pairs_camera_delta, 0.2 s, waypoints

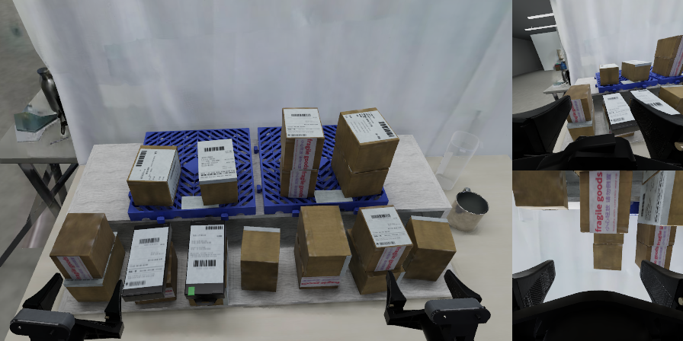R 294 195 660, -2 -62 78, -100 1 -2, 100. L -293 200 642, 5 -66 75, 99 13 4, 100. Camera 828, 0 -71 -71

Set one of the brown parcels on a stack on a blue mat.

R: position x=+0 y=-21 z=+7 rotation rx=-11.2 ry=+0.6 rz=-0.6
